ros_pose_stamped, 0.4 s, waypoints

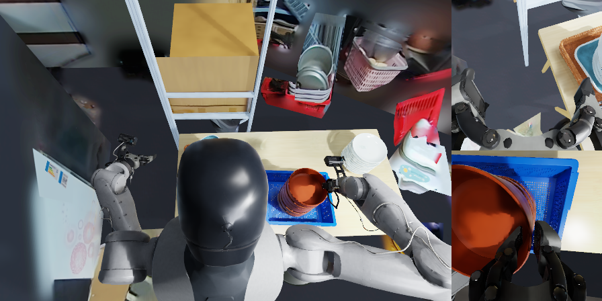R 282 -470 237, 37 10 -92, 1 -99 -11, 16. L 457 339 253, 78 -23 -58, -28 -96 -1, 121. Camera -43 -7 1246, 45 -3 -89, -3 -100 2
right_pose: {position: {x: 0.2818, y: -0.4703, z: 0.2367}, orientation: {x: -0.981, y: 0.005, z: -0.189, w: 0.053}}
right_gripper: {position: 0.0157}
left_pose: {position: {x: 0.4574, y: 0.3392, z: 0.2534}, orientation: {x: 0.879, y: -0.129, z: 0.454, w: 0.062}}
left_gripper: {position: 0.1206}

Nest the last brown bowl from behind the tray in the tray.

right_pose: {position: {x: 0.2794, y: -0.4975, z: 0.3046}, orientation: {x: -0.980, y: 0.002, z: -0.190, w: 0.053}}
right_gripper: {position: 0.0542}
